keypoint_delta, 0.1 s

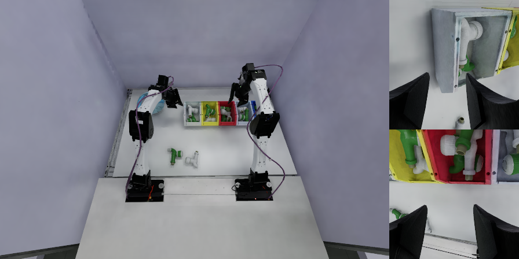R 245 770 657, -26 93 26, 94 30 -14, 59. L -106 845 701, 46 79 41, 86 -51 3, 46. Camera 965, 0 86 52, 100 0 0

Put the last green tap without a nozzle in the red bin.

R500500500496499501504501499 L496456478511486506506494513
